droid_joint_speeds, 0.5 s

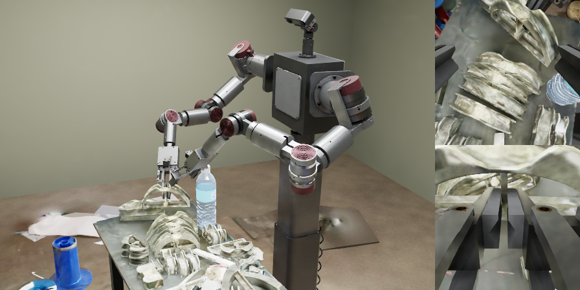R joints 147 -90 -88 -37 42 67 -57, 539 -1 134, 26 67 -69, 91 -41 -6, 5. L joints 22 55 -28 -88 -75 57 4, 518 146 253, 28 -62 -73, -91 -42 0, 81. Camera 938 1679 966, -32 -88 -34, -94 34 0

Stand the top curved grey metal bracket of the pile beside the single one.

[0.03, -0.04, -0.06, 0.52, 0.21, -0.37, -0.81, 1.00, 0.00, 0.00, 0.00, 0.00, 0.00, 0.00, 0.00, 0.00]
